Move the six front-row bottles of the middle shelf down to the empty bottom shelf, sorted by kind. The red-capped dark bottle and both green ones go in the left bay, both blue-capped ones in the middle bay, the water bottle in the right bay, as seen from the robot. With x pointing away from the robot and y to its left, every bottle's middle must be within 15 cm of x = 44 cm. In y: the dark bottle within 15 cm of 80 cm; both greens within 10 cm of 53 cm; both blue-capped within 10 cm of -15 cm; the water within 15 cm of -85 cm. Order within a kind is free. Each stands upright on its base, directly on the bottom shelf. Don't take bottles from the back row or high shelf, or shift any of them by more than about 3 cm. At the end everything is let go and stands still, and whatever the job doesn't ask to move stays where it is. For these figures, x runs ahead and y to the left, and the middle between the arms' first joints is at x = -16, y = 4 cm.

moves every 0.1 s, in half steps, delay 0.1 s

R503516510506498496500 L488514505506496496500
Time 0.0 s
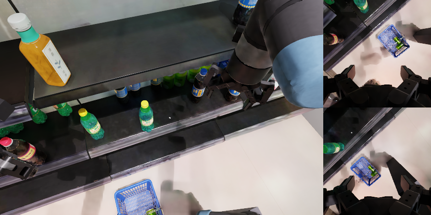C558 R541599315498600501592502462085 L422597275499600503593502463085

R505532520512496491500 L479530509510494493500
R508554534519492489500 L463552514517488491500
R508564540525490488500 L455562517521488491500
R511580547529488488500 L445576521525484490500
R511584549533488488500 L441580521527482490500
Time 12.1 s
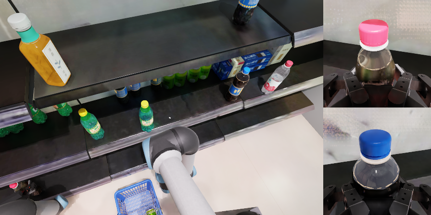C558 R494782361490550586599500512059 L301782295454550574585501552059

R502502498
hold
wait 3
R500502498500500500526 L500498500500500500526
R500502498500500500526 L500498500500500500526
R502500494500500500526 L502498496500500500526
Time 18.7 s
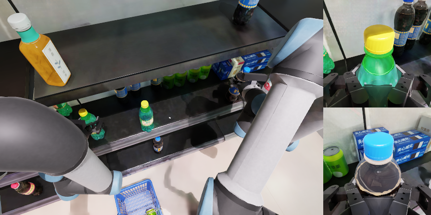C558 R598674400509550586599500490060 L422675346505550586600500494057

R498482498 L500478500500500500460
R498470498 L500466500
R500466498 L498464500
R500476498 L498474500
R500488500 L498486502
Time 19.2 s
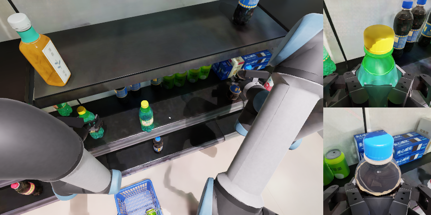C558 R598669399509551586599500490060 L422669346505551586600500494057

hold
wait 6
R501492480502498500490 L493494480
R500488462502496500490 L488488461
R502484436500492500490 L478486433
R502484426500490500490 L473486421
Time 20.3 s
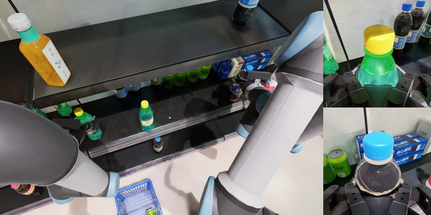C558 R597668394507550586600500492060 L420668340505550586600500494057

R503488412500488500490 L464488404500498500490
R499492408502488500490 L462488398
R498504404500486500490 L460494392
R494512404500486500490 L457500390500498502490
R491532412500486500490 L453512391500496500490
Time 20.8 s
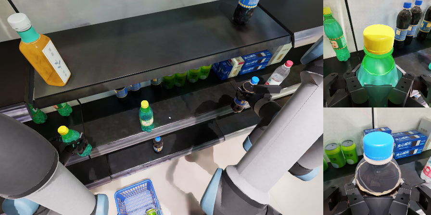C558 R597667373498550586600500503060 L412665318504550586600500495057

R485548417500484500490 L451520391500494500490
R478570431500484500490 L448536399500494500490
R473580442500482500490 L446546403498494500490
R465596458500482500490 L441566417498492500490
R462602464498480502490 L440576425498492498490
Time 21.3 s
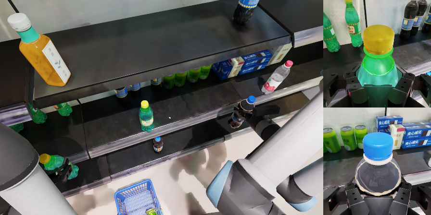C558 R592681359487550586599499516060 L400672296500550587600500500057

R454614473498482502490 L434592440498490500490
R452616475498482502490 L433598446498490500490
R447622481500482500490 L433608458498488500490
R445624483500482500490 L432612462500488498490
R439628488500482502490 L432618470500486498490
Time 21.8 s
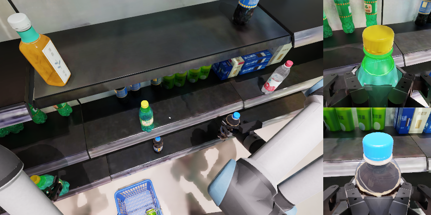C558 R582706354475550583595499530060 L385693285493550586600501508057

R435626490498482502490 L432622472498486500490
R428624494498482502490 L435626480498486500490
R424624496500482500490 L433628482498486498490
R416622499500484502490 L431630492498484498490
R412620501500484502490 L432632496498484498490
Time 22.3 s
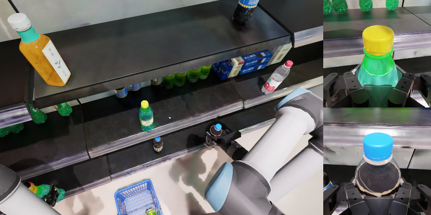C558 R567733353464550579591499543060 L368720282483549585598501519056

R404612510498484502490 L430632508498484498490
R401608516498484500490 L431630512498484498490
R395598526498486500490 L428626530498484498490
R396594530498486500490 L426624540498486498490
R398584534498488502490 L425620552500488498490
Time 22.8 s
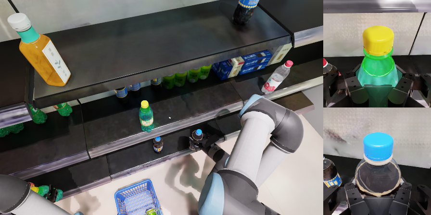C558 R545756359455550574585499553060 L351747287473549583595501531056

R400582534498488502490 L427618556498488498490
R406576534498492502490 L433610560498488498490
R412574533498492500490 L439604560498488498490
R426566528 L451594555500490498490
R435564524498496500490 L459588547500492498490
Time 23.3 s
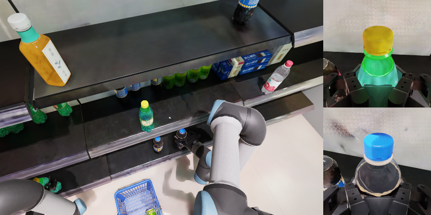C558 R526771368450550570581499559060 L335770301465549580592501539056

R461556512 L480572529
R476554505 L493560516
R494542496 L506544504
R496534494 L506536500
R498520492 L508522496
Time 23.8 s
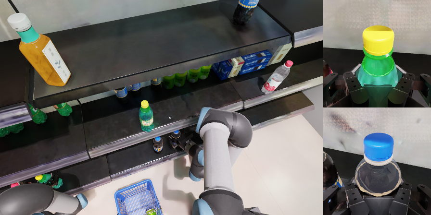C558 R521780371449550570581499559060 L331780306464549579591501541056

R498514494 L508516496
R498510492 L508510496
R500508492 L506508498
R500508492 L506508498
R498508494 L506508498
R498506494 L506508498
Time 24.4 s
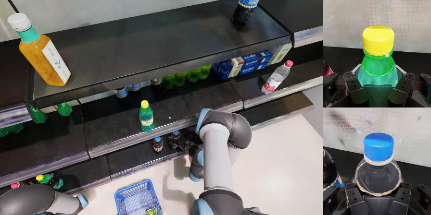C558 R520781371449550570581499559060 L331781306464549579591501541056

R500506494 L506508498
R500506492 L506506498
R500506494 L504504498
R500506494 L502502498
R500506494
R500506494
R500506496
